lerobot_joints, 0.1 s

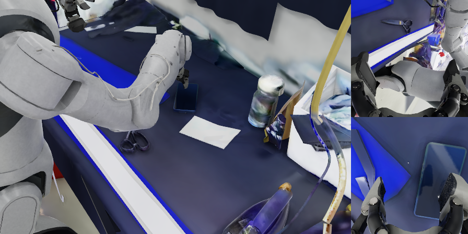R joints -37 -94 50 -53 -66 -18 61, 550 64 59, 32 42 -85, 80 -60 1, 90. L joints 67 -14 -68 -91 -46 -3 -75, 371 305 254, 12 -84 -54, 3 -54 84, 106. Camera -190 -849 865, 50 60 -63, 77 -63 1
{"right_j1.pos": -36.6, "right_j2.pos": -93.5, "right_j3.pos": 49.7, "right_j4.pos": -53.2, "right_j5.pos": -66.1, "right_j6.pos": -18.4, "right_j7.pos": 60.6, "right_grip.pos": 75, "left_j1.pos": 67.0, "left_j2.pos": -13.7, "left_j3.pos": -68.4, "left_j4.pos": -90.6, "left_j5.pos": -46.2, "left_j6.pos": -2.6, "left_j7.pos": -75.1, "left_grip.pos": 88}

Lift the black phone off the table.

{"right_j1.pos": -36.8, "right_j2.pos": -91.7, "right_j3.pos": 51.0, "right_j4.pos": -54.1, "right_j5.pos": -65.9, "right_j6.pos": -17.6, "right_j7.pos": 60.9, "right_grip.pos": 77, "left_j1.pos": 67.0, "left_j2.pos": -13.7, "left_j3.pos": -68.4, "left_j4.pos": -90.6, "left_j5.pos": -46.2, "left_j6.pos": -2.6, "left_j7.pos": -75.1, "left_grip.pos": 87}
